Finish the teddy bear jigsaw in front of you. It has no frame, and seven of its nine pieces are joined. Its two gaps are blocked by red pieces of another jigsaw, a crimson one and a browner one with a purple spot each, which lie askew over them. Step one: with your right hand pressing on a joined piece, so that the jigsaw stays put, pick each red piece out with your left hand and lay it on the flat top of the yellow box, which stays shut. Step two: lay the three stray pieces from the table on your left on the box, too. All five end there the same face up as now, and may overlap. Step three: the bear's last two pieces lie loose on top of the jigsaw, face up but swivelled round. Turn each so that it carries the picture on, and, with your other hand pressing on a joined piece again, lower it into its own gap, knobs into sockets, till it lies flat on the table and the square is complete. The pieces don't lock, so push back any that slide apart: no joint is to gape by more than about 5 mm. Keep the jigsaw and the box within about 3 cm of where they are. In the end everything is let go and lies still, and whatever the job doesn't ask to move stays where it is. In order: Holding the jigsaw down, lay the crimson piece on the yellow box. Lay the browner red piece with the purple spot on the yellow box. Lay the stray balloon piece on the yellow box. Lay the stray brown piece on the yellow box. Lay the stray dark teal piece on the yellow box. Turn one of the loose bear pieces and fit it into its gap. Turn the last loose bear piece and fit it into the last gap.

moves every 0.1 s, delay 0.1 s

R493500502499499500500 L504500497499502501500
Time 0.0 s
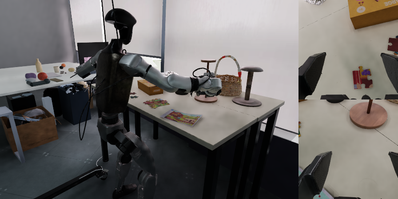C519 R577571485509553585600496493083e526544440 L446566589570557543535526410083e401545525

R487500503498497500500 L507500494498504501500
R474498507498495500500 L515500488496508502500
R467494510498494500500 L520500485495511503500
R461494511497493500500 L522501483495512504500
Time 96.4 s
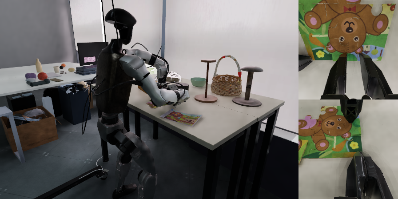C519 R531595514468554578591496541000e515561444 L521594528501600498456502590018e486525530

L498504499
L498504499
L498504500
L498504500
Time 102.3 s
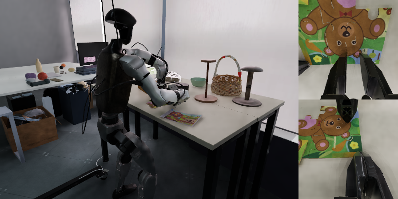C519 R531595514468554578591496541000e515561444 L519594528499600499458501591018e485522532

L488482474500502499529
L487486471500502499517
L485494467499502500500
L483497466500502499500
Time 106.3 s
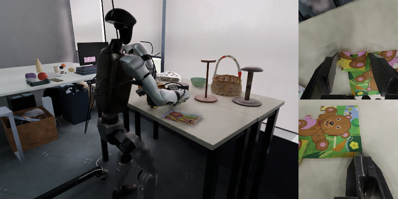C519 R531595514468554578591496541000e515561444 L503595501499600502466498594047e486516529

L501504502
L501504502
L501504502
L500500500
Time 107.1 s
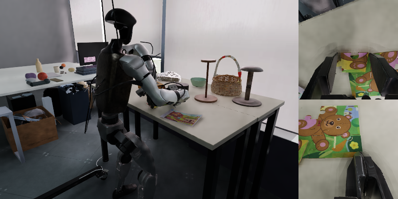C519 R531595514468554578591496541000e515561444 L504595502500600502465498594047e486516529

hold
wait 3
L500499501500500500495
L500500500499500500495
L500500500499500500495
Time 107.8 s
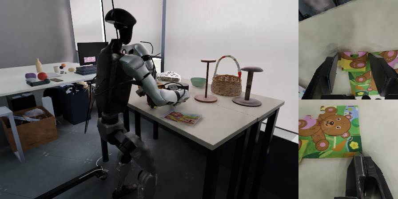C519 R531595514468554578591496541000e515561444 L504595502500600502465498594043e486516529

L500500500500500500495
L500500500500500500495
L500500500500500500495
L500500500500500500495
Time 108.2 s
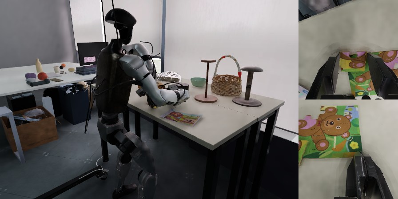C519 R531595514468554578591496541000e515561444 L504595502500600502465498594040e486516529

L500500500500500500495
L501499500500500500508
L503498500
L503495499
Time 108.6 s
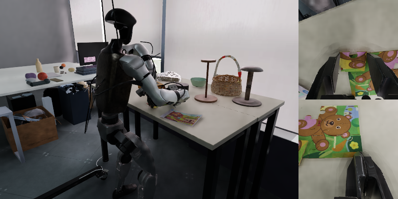C519 R531595514468554578591496541000e515561444 L503595502499600502466498594040e486516529

L504493500
L502492500
L502491501500498500500
L500490504500491500500
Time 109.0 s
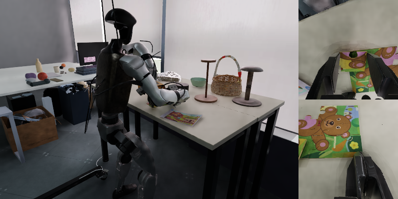C519 R531595514468554578591496541000e515561444 L505592502500600502465498594040e486514529

L498489506499484501500
L498493508499479500500
L498497508499478500500
L498499508500477500500
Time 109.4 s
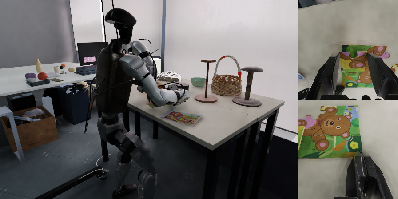C519 R531595514468554578591496541000e515561444 L504590504499600502446498584040e484513532

L498500509500476501500
L497501509500476501500e494507512
L497501509499476501500e494508512
L498500508499476500500
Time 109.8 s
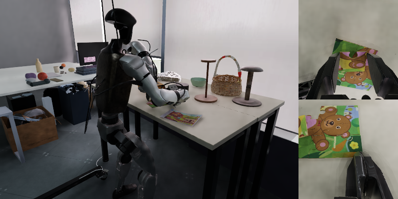C519 R531595514468554578591496541000e515561444 L503590508498600501424498565040e482513535

L498500508500477500500
L497501508500477500500
L498501509499476500500
L498500509499476500500
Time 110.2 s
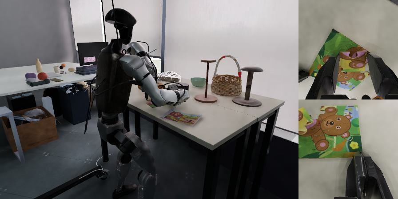C519 R531595514468554578591496541000e515561444 L502590511497600501409497541040e480514538

L498500509499476500500
L498500508500477500500
L498501508500477500500
L498501509500477500500e494511509
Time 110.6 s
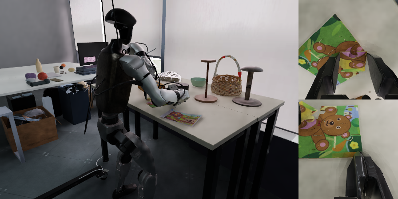C519 R531595514468554578591496541000e515561444 L502590514497600500401497514040e478516540

L498501509499476500500e493512510
L499499509499476500500
L500498509500477500500
L499499509500477500500
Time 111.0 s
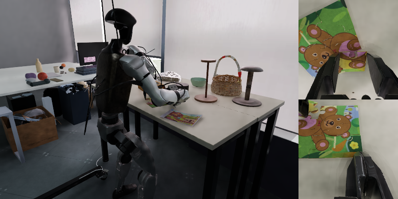C519 R531595514468554578591496541000e515561444 L500590517496600499401496486040e476519543

L500500510500476500500
L500503508500481499500
L501505506500486499500
L501506504500489499500
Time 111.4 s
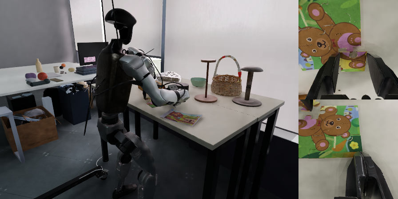C519 R531595514468554578591496541000e515561444 L499591520496600498407496463040e475522544

L502505504500491499500
L502505503500494500500
L502506502500497499500
L502505501
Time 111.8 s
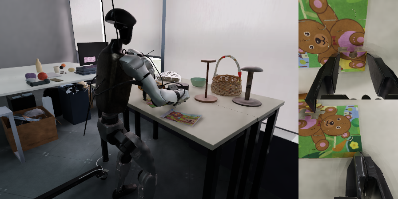C519 R531595514468554578591496541000e515561444 L500593521496600498410496456040e474524545

L501503500
hold
hold
hold
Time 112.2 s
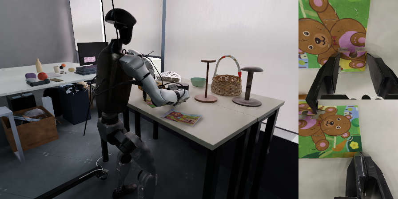C519 R531595514468554578591496541000e515561444 L500593521497600498411496455040e474525545

L502503499
L504504499
L504503500
L502502500
hold
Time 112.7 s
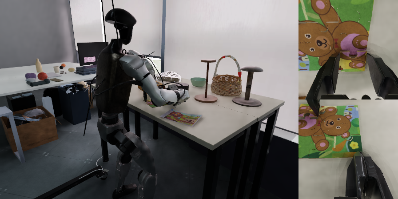C519 R531595514468554578591496541000e515561444 L500594521497600497411496455040e475525545

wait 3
L500499501
L500498502
L500498501
L501499502
L501500501
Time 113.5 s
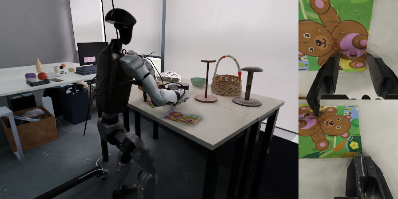C519 R531595514468554578591496541000e515561444 L500594521497600498411496455040e475525545

L501501501
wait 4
L501500500500501500514
L500500500500501500507
hold
hold
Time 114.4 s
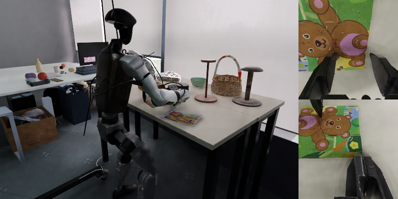C519 R531595514468554578591496541000e515561444 L500595521497600498410496456047e475525544

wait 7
R499499501501500500490 L502499500
R499498501 L503498500
R498496502503500501500 L504495500
R498495503504499502500 L504493500
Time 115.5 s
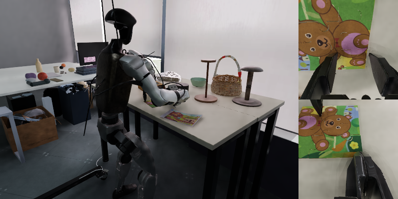C519 R531595514468554578591495540000e515561444 L501594521497600498410497456047e475525544

R497492505505499502500 L502493499
R496490507506499503500 L500493499
R495485509508499503500 L499486506499500500536
R495482512510499504500 L499479512499500500536
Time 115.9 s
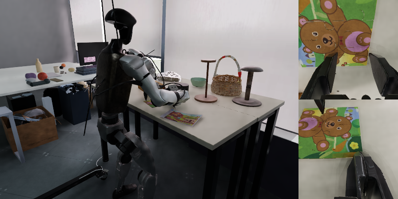C519 R530594514466551579592498540000e515561444 L502591523498600499411497455060e474522545

R495481506507499501500 L498477520499500500522
R493481500503498499500 L497479527
R494484499501498498500 L498486522
R490480491497497496540 L498487520500502500500
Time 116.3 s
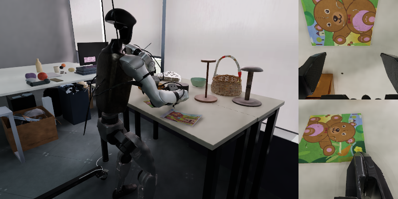C519 R528592513465550580591499541000e514561441 L501582531498600498411498455082e468515548

R486476482493497495540 L499486523
R484474480492496494540 L500484525
R483471484493496495540 L500483528
R484469484493496496539 L499479534501501499500
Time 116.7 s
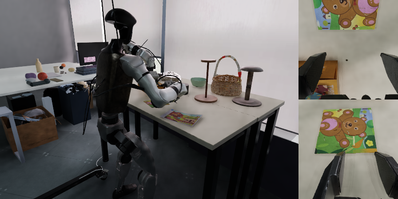C519 R525586505467562571590499543058e515558435 L501577539498600498410497455082e463511550

R488474490497497497524 L499477538
R492480498500498499508 L499478536
R497487503503499499500 L500485525
R500490503503499499500 L501485527501500499500
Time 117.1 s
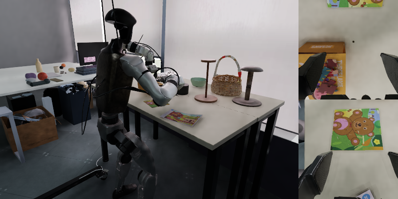C519 R522581502467566567590501544082e517555432 L500569552499600499410499456082e458508551

R501491504504499499500 L500484532
R501492504503499499500 L501487527
R501493504503499499500 L501489525
R501493504503499499500 L500490523501500499500
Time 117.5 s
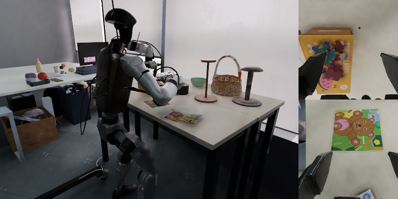C519 R522581502467566567590500544082e517555431 L500565560500600499410500456082e456508551

R501493504503499499500 L500490525
R500493504503499499500 L499494517
R500493504503499498500 L500496515
R500493504503499498500 L500497512
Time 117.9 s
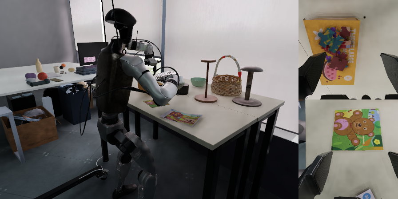C519 R522581502467566567590501544082e517555431 L500562567501600500410501456082e456508551

R500492504503498499500 L500497513
R501493504503499499500 L501497510
R501493504503499499500 L501497509500500498500
R501493504503499498500 L501497508
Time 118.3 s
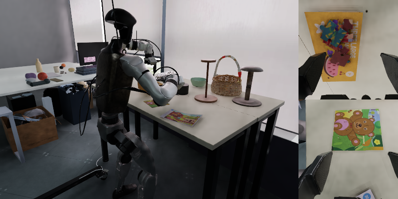C519 R522581502467566567590500544082e517555431 L500561571501600501410501456082e457509551

R501493504503499499500 L501498507
R501493504503499499500 L501499507
R501493504503498499500 L501500506
R501493504503499498500 L501500504
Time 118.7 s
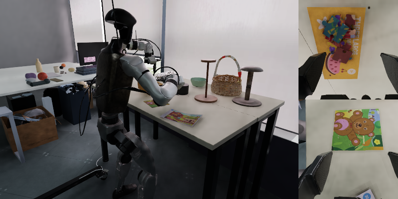C519 R522581502467566567590501544082e517555431 L500561573502600501410502457082e458509551

R500493504504498498500 Le504497498
R500493504504498498500 Le503496498
R500493504503499499500
R501493504503499499500
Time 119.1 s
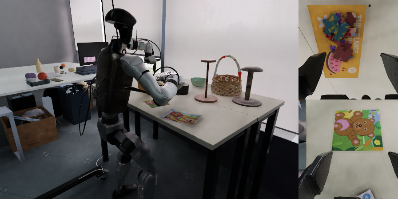C519 R521581502466566567589500545082e517555431 L500561574501600501410502457082e458509551

R501494503503499499500
R501493504503499499500 L502499500
R501493504503499498500
R501493504503499499500
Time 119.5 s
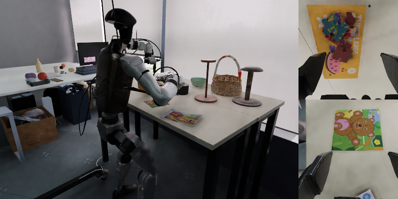C519 R522581502466566567590501544082e517555431 L500561574502600500410502456082e458509551

R500493504503499499500
R500493504503499499500
R501493504503499498500
R500493504503498498500
R500492504503498498500
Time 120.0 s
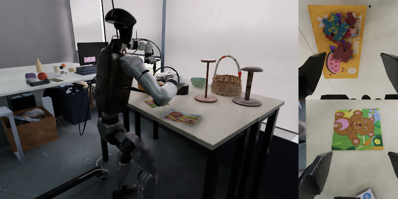C519 R522581502466566567590501544082e517555431 L500561574502600500410502456082e458509551

R500493504503499498500
R500493504504499498500
R500493504504499499500
R501493504503498499500
R501492505503499499500
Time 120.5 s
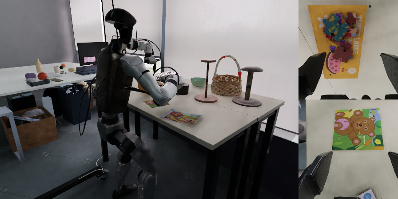C519 R521581502467566567590500544082e517555431 L500561574502600500410502456082e458509551

R501493505503499499500
R500493504503499499500
R500493504504498499500
R500493504504498499500
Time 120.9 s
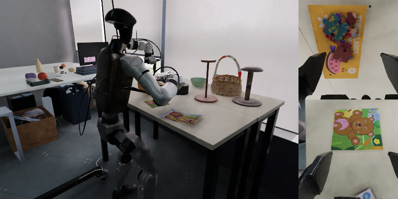C519 R522581502467566567590501544082e517554431 L500561574502600500410502456082e458509551

R500493504504498498500
R500493504503499499500
R500493504503499499500
R500493504503499499500
